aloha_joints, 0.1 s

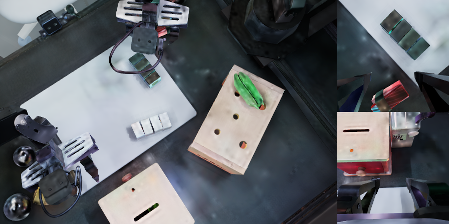R joints 8 7 27 -42 69 121, 89 -128 101, 64 -2 -77, -5 -100 -1, 47. L joints -28 -3 36 14 56 -85, -106 186 79, 17 -12 -98, -67 -74 -2, 61. Camera 164 30 794, -15 11 -98, 57 82 1
[-0.497, -0.051, 0.631, 0.250, 0.970, -1.478, 0.98, 0.136, 0.123, 0.470, -0.734, 1.208, 2.117, 0.74]

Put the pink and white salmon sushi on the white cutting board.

[-0.534, -0.103, 0.677, 0.244, 0.930, -1.324, 1.00, 0.136, 0.123, 0.470, -0.734, 1.208, 2.117, 0.75]
